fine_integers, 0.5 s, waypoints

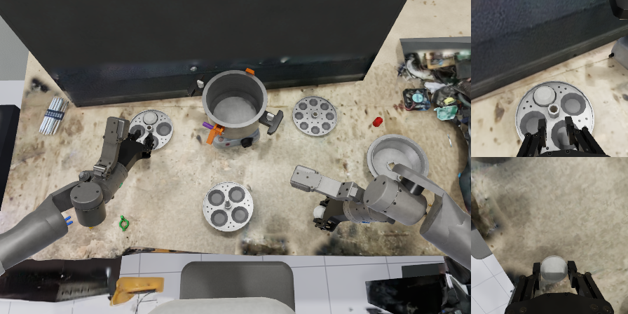R 292 -199 67, 11 22 -97, 91 -43 1, 37. L 500 242 42, 83 -24 -50, -28 -96 0, 27. Camera 146 0 849, 34 0 -94, 0 -100 0
29213,-19930,6683,-25272,-16063,-3232,3674,50033,24173,4152,25839,-3742,14839,2653

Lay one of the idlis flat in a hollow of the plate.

29277,-5828,7253,-22917,-18888,-3024,3518,50030,24177,4154,25834,-3728,14849,2587
